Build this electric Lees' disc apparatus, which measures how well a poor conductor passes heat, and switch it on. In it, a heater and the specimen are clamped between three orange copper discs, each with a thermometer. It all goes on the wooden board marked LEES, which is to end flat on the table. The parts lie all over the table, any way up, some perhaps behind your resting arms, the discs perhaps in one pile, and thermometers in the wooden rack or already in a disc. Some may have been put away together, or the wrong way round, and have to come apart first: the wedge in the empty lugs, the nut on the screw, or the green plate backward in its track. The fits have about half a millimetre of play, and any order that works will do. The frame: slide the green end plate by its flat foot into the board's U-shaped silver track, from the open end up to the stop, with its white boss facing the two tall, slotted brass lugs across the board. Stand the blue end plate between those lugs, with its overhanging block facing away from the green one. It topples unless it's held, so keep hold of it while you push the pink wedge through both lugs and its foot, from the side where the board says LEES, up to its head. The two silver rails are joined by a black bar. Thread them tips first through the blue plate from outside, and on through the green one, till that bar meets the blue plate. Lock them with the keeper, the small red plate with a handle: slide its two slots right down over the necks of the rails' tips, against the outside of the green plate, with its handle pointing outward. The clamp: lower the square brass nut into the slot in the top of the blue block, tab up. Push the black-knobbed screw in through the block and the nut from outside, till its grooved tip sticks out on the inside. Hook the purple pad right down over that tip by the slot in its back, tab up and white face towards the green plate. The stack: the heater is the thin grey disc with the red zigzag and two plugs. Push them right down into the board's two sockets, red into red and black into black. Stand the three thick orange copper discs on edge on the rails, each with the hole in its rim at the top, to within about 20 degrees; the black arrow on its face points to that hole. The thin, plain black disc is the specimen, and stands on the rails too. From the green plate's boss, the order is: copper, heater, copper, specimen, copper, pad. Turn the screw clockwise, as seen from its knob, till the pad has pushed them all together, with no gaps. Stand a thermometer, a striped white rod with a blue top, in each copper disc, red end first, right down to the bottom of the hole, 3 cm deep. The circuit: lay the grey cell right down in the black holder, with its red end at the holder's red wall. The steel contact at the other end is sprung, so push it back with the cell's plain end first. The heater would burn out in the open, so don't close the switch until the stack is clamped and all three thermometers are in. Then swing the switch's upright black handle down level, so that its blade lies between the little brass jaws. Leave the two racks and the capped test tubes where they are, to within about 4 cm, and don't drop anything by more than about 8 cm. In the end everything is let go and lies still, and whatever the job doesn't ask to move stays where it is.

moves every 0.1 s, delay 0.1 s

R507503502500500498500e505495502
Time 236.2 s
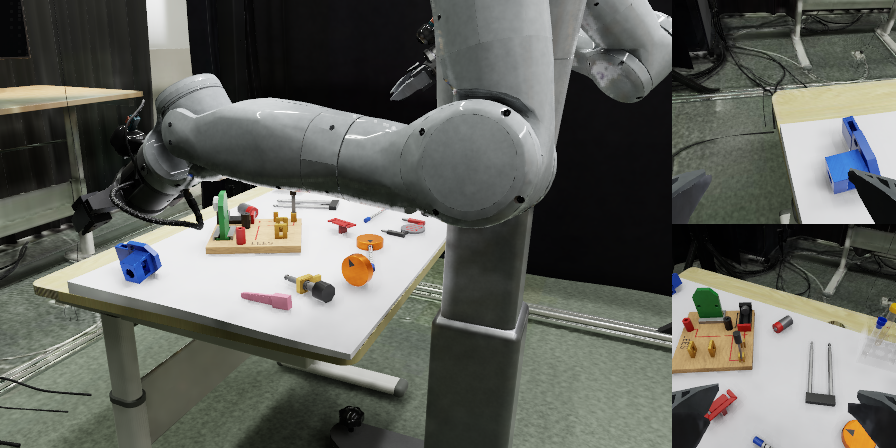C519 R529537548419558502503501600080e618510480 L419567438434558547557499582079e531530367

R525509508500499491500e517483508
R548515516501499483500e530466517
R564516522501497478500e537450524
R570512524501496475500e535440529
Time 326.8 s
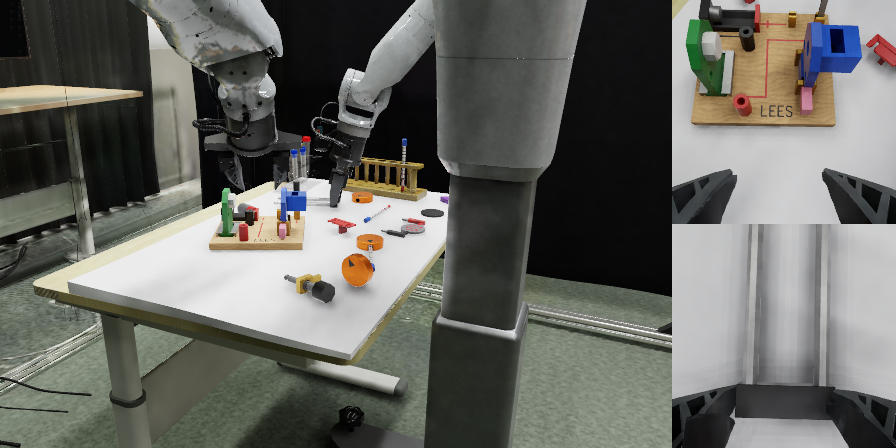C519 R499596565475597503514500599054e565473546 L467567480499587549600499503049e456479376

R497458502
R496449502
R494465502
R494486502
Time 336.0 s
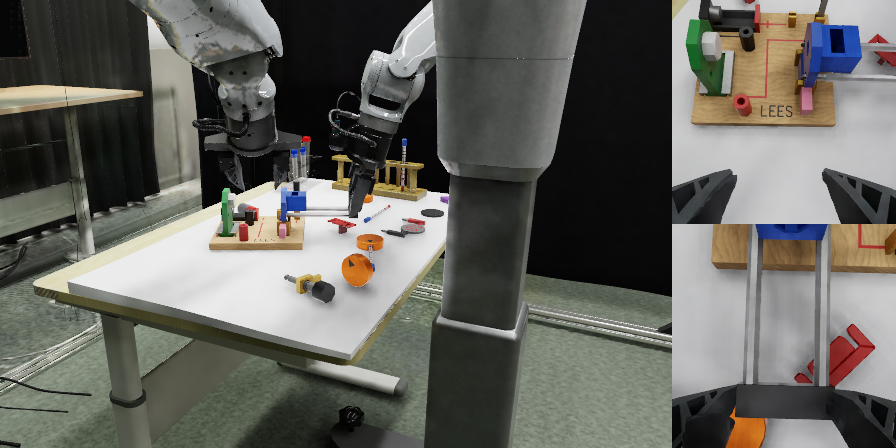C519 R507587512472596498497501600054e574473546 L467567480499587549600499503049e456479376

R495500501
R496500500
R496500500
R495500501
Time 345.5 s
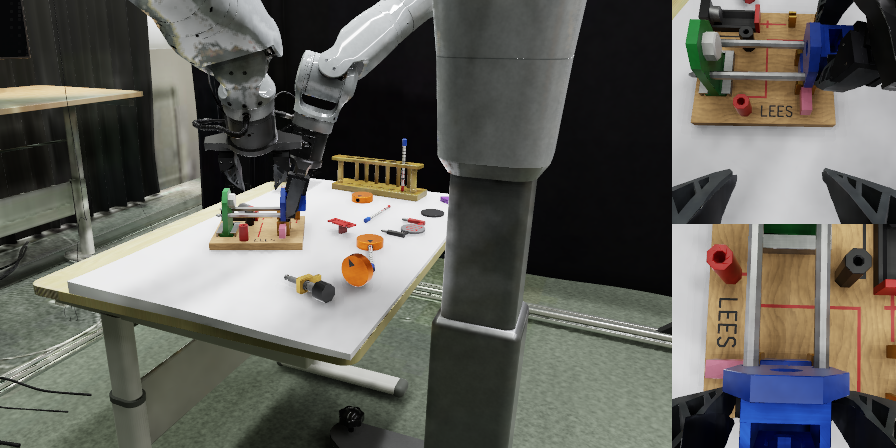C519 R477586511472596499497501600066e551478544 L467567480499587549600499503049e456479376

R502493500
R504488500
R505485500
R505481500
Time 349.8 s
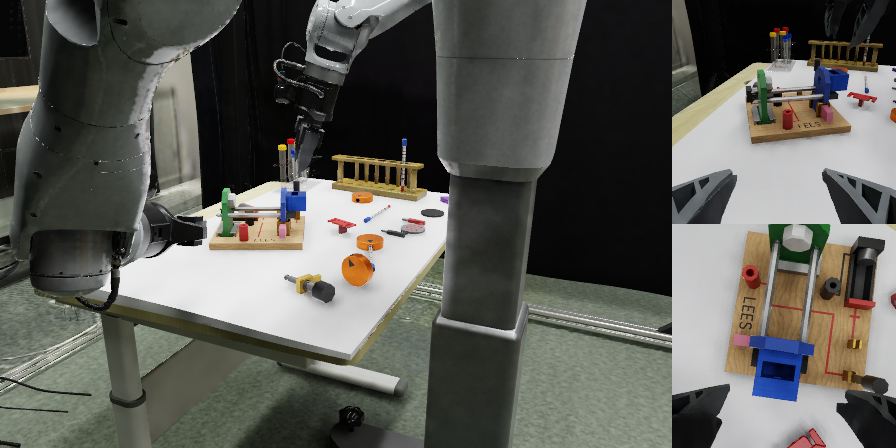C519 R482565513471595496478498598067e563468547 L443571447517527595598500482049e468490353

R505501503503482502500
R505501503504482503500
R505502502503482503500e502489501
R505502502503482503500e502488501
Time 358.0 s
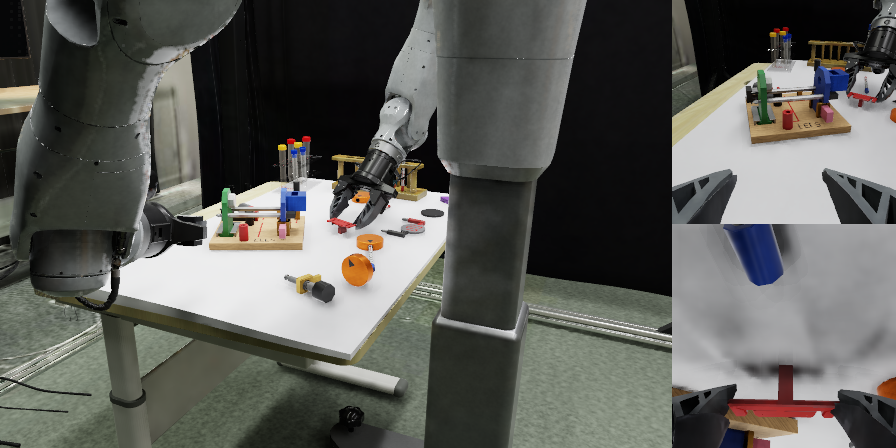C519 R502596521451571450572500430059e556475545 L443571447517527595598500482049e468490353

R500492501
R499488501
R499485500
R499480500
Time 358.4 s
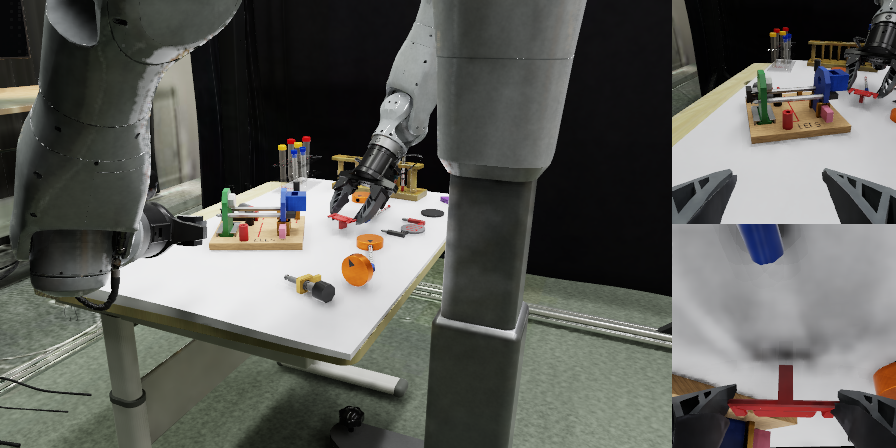C519 R502592521451571450572500430059e558472546 L443571447517527595598500482049e468490353

R499476501
R498484501
R498493501
hold
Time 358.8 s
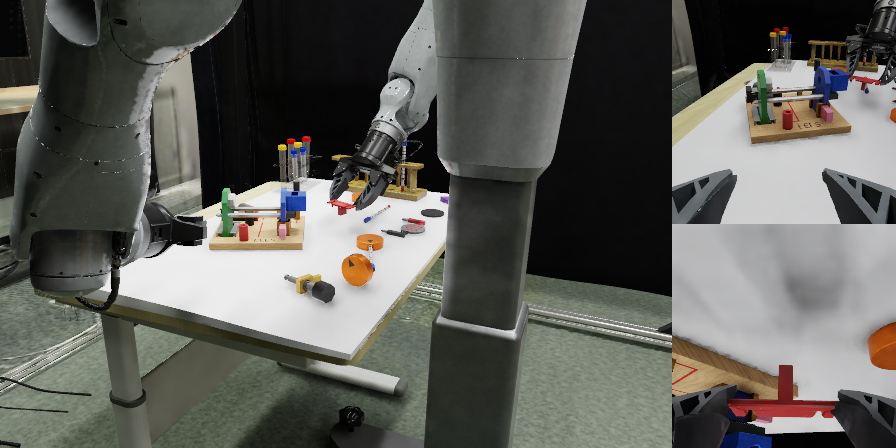C519 R502586521451571450572500430059e562467547 L443571447517527595598500482049e468490353

hold
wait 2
R495487499
R490473498
R482467499496504499490
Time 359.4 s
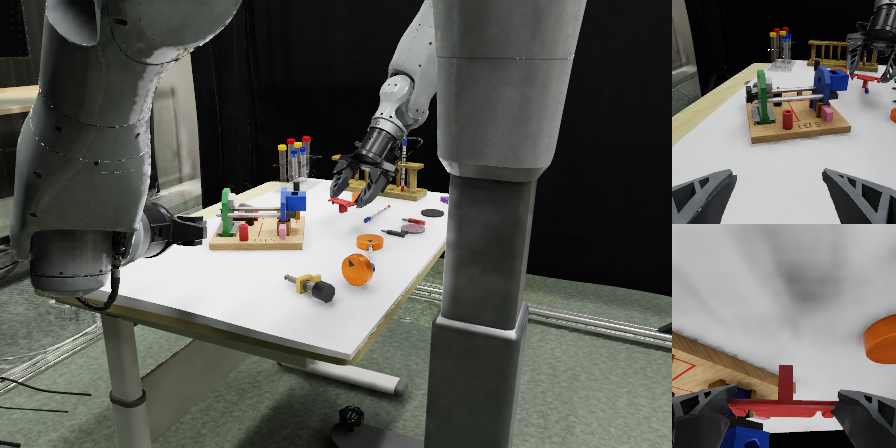C519 R501582520452572450572499430059e564465548 L443571447517527595598500482049e468490353

R480470499492508498490
R484478499489511497490
R487484498487513496490
R489488499487513495490
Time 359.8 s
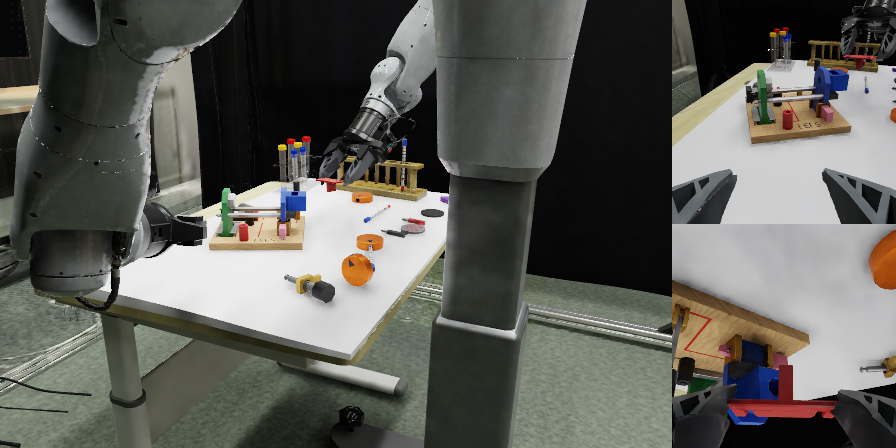C519 R495573520448567447560484421059e567461548 L443571447517527595598500482049e468490353

R489488499487513495490
R489489499487513494490
R489489499487513494490
R488489498487513495490
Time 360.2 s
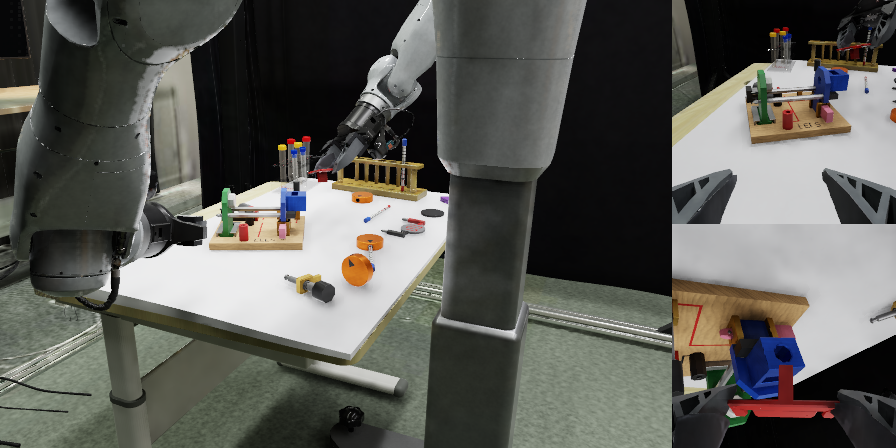C519 R490567519442560445539462416059e569462548 L443571447517527595598500482049e468490353

R487489498487513495490
R488489497487513495490
R487489497487513495490
R487490497487513495490
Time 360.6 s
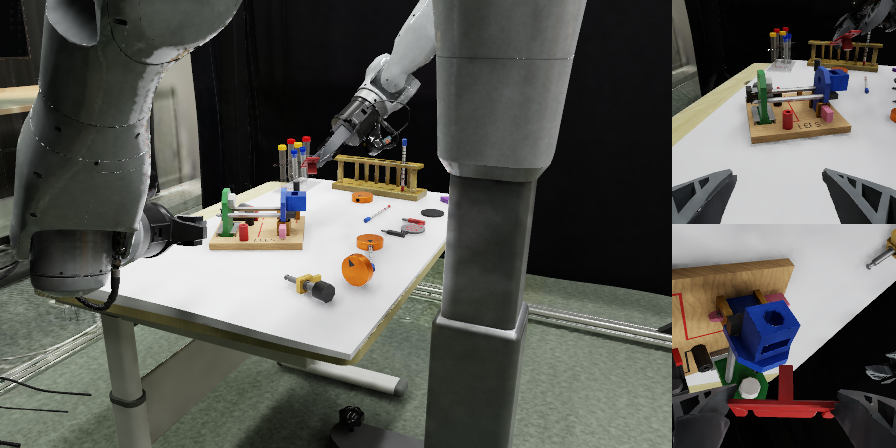C519 R485564519437555446522446419059e569462548 L443571447517527595598500482049e468490353

R486490497487512495490
R487490497487512494490
R486490497487513494490
R486491497487513495490
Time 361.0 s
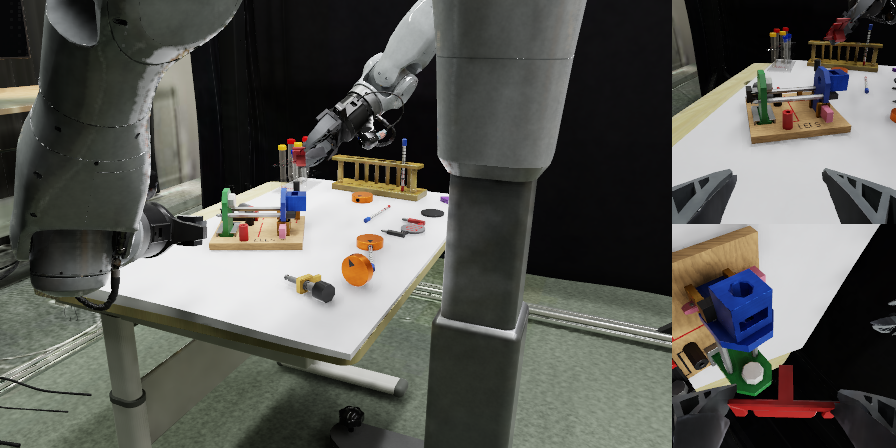C519 R479559518430550449499428430059e570462548 L443571447517527595598500482049e468490353

R486491497487513495490
R487493497487513495490
R486492497487512495490
R492496498492507496490
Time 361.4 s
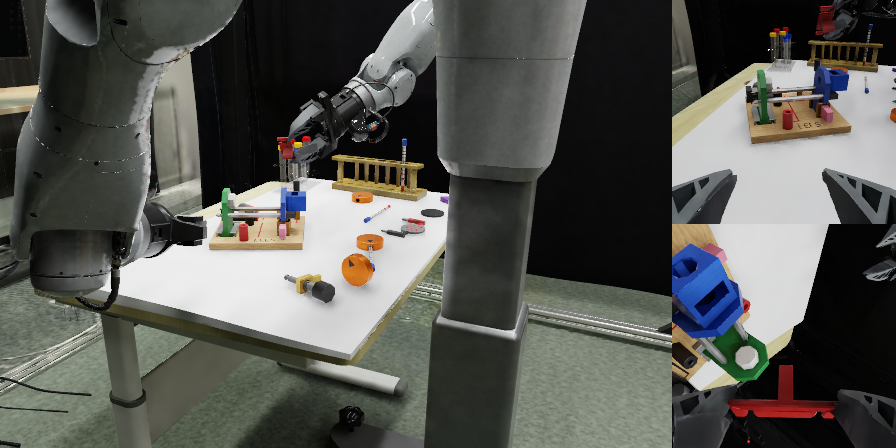C519 R474557517425547453484418445059e570463548 L443571447517527595598500482049e468490353

R491495497492507497490
R488494498489511496490
R491496497492507497490
R491497496492507496490
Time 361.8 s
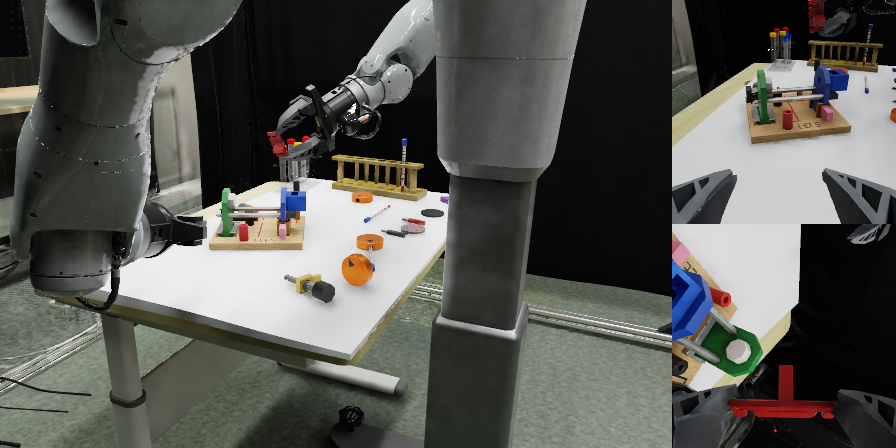C519 R471555516422545456474413457059e570463548 L443571447517527595598500482049e468490353

R488496498489511495490
R491496496493507497490
R491497496492507497490
R487496498489511495490
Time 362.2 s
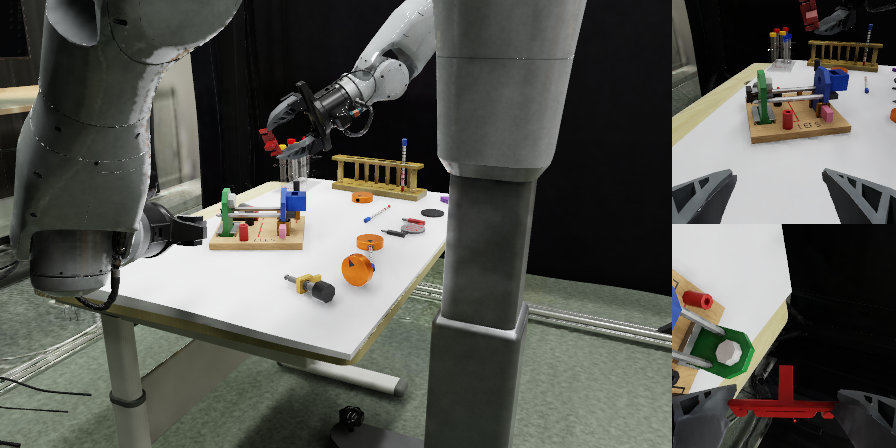C519 R466553516419544462463410476059e569463548 L443571447517527595598500482049e468490353

R491497497493507497490
R491497496492507497490
R489497498488511495490
R486496496487513495490
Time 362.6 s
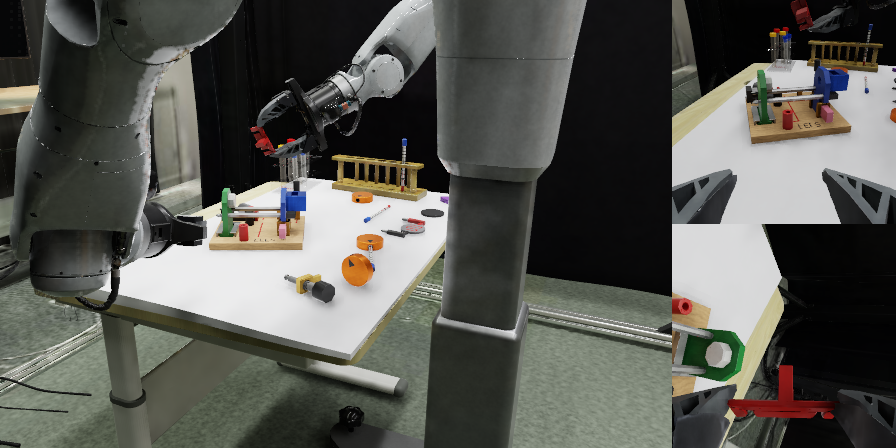C519 R463552516417544466456411492059e568464548 L443571447517527595598500482049e468490353

R486497496487513495490
R486498494487512494490
R486498495487512494490
R487498495487512495490
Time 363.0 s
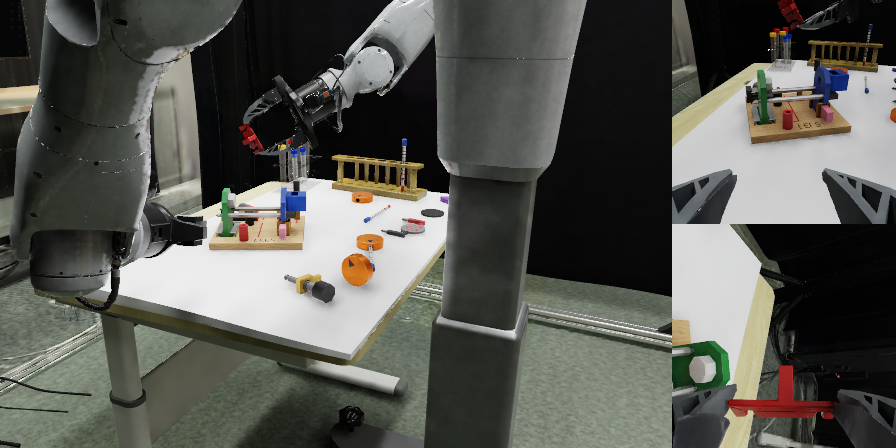C519 R457551515415545474450416519059e565465548 L443571447517527595598500482049e468490353

R487499496487512495490
R488501496487513494490
R488501496487513494490
R488502494487512494490
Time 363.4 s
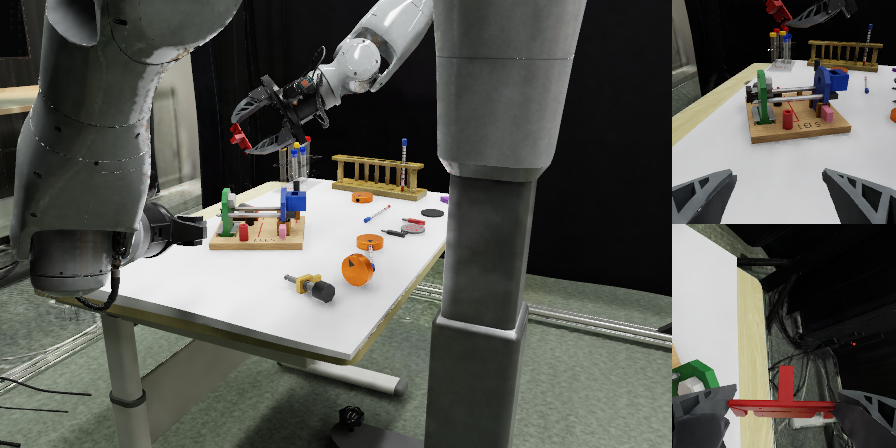C519 R452551514414549483449428547059e561466547 L443571447517527595598500482049e468490353

R488502495487512495490
R489502495487512495490
R489503496487513494490
R489504497487513495490
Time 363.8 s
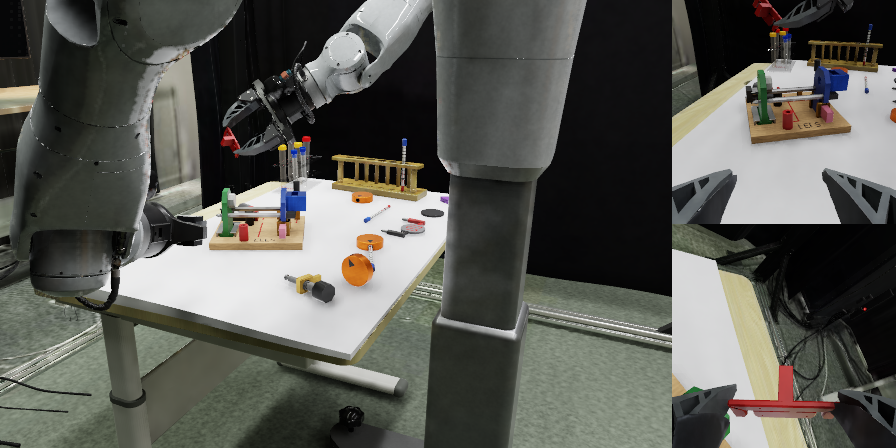C519 R448553513416553488454441566059e558468547 L443571447517527595598500482049e468490353

R489504497487512495490
R491507498487513494490
R491506498487513495490
R492508497487513495490
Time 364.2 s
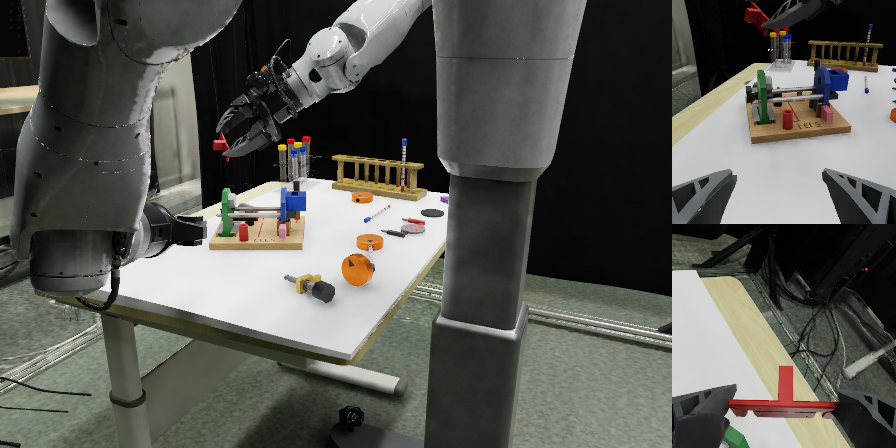C519 R445555512418557493464459584059e554470546 L443571447517527595598500482049e468490353

R492509499487513494490
R493509498487512494490
R493509499487513495490
R494511499487513495490
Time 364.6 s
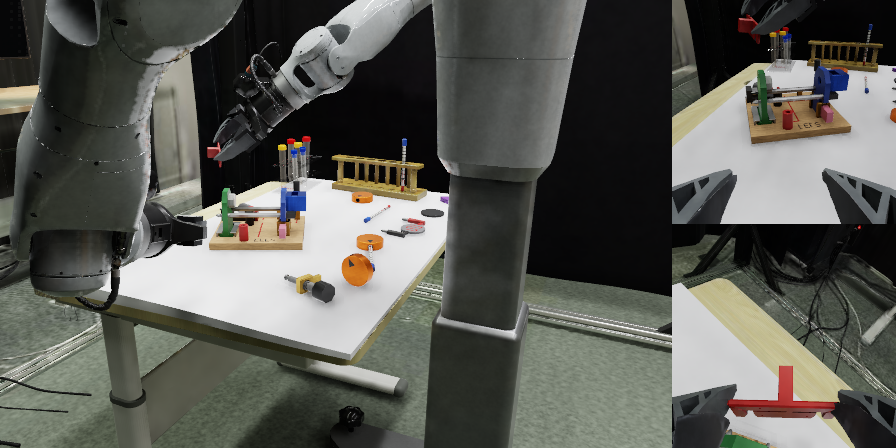C519 R442559512423564497481482597059e550473544 L443571447517527595598500482049e468490353

R495512498487513494490
R496513499489512495490
R496513499491509496490
R498513499493507497490
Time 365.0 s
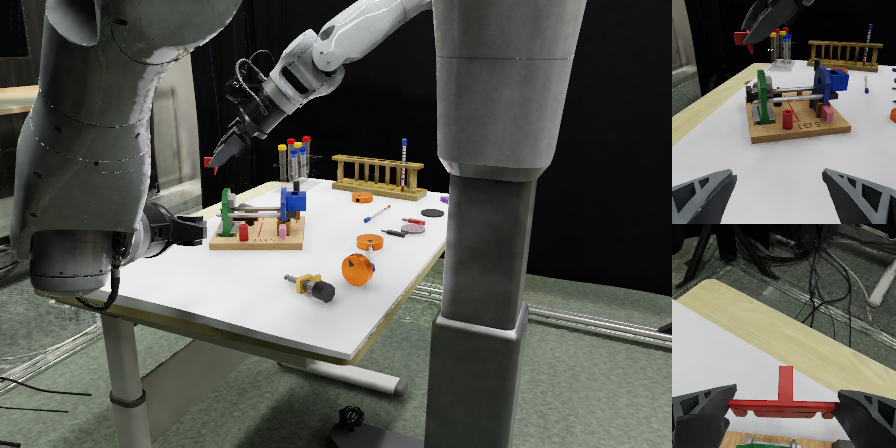C519 R441564511427569498496498600059e547477543 L443571447517527595598500482049e468490353

R498510499496504499490
R500510499
R500510499
R500509499
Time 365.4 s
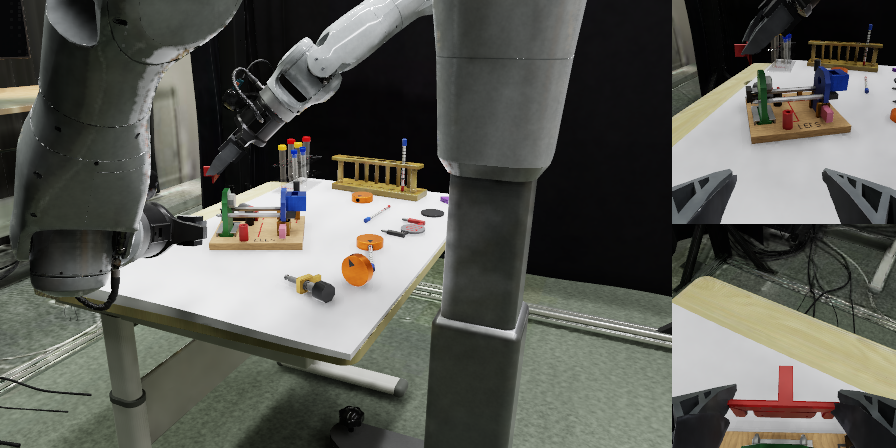C519 R441568511427569499498500600059e546479542 L443571447517527595598500482049e468490353

R500509499
R501508500
R501508499
R500507499
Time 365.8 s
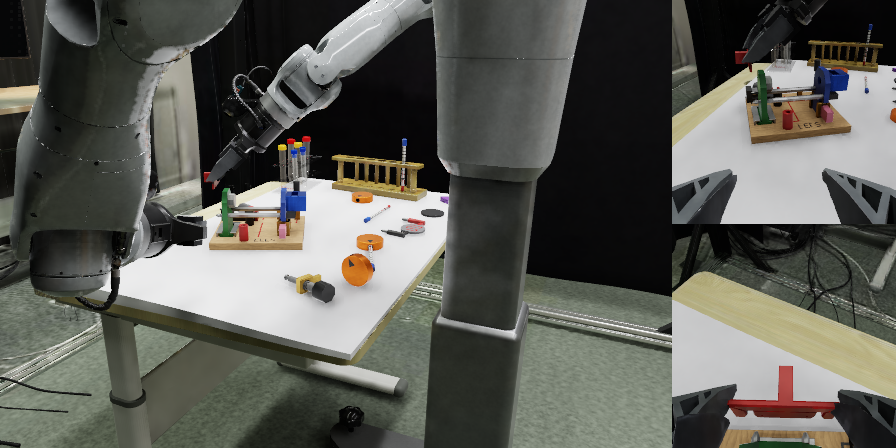C519 R441570511427569499498500600059e545480541 L443571447517527595598500482049e468490353

R500506499
R500504500
R501504499
R501505499
